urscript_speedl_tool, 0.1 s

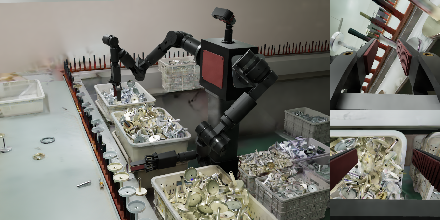R -296 711 2148, 2 100 2, -34 -1 94, 86. L -156 875 1580, -96 8 -26, -5 89 45, 34. Camera 935, 0 34 94, 100 0 0

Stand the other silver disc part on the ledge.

speedl(in_tool([0.000, 0.000, 0.000, 0.00, 0.00, 0.00]), a=5) # right
rq_move(0) # right
speedl(in_tool([-0.003, -0.014, -0.004, -0.03, -0.01, 0.90]), a=5) # left
rq_move(149) # left
